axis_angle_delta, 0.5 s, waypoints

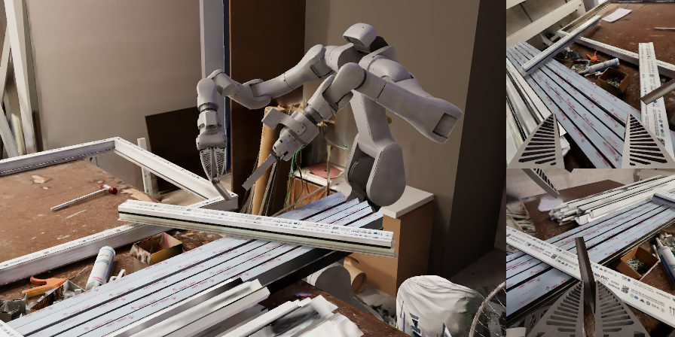R 549 64 241, 13 70 -70, 98 -20 -3, 17. L 532 357 330, 68 -10 -72, -40 -88 -25, 119. Camera 997 1693 887, -31 -89 -34, -94 34 0

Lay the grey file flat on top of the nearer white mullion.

right position: -3.6 7.5 -2.1; rotation: 0.05 -0.02 1.00 10.2; gripper: 0.0
left position: 0.0 0.0 0.0; rotation: 0.81 0.58 -0.03 0.1; gripper: 12.0
